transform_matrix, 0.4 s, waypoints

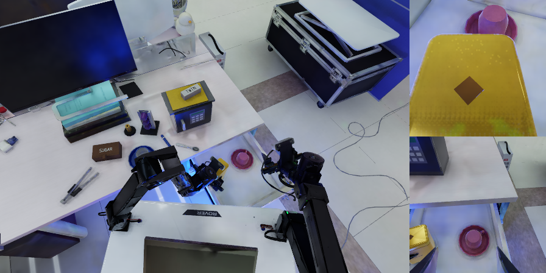R 261 -247 141, 78 39 -50, 44 -90 -1, 55. L 243 -51 -76, 56 -46 -69, -64 -77 0, 58. Camera -105 -2 873, 50 1 -87, 6 -100 2
right matrix: 0.450 0.443 0.776 0.261 0.217 -0.897 0.386 -0.247 0.866 -0.006 -0.499 0.141; gripper: 0.055
left matrix: 0.528 -0.640 0.558 0.243 -0.440 -0.768 -0.465 -0.051 0.726 0.000 -0.687 -0.076; gripper: 0.058

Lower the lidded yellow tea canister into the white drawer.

left matrix: 0.522 -0.634 0.571 0.247 -0.420 -0.774 -0.474 -0.055 0.742 0.008 -0.670 -0.092; gripper: 0.045
